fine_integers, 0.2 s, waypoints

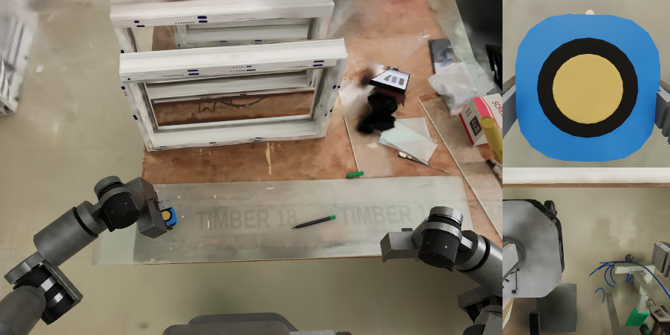R 296 -434 110, -1 0 -100, -1 -100 0, 78. L 457 189 35, 10 -29 -95, -95 -32 0, 56. Camera -1 -23 1249, 45 -3 -89, -4 -100 1
29583,-43416,10996,-31399,123,161,7785,45671,18873,3545,23862,-17115,3708,5601

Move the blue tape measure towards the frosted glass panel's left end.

29649,-43429,11042,-31384,113,151,7763,45487,19280,3345,23802,-17137,3806,1558
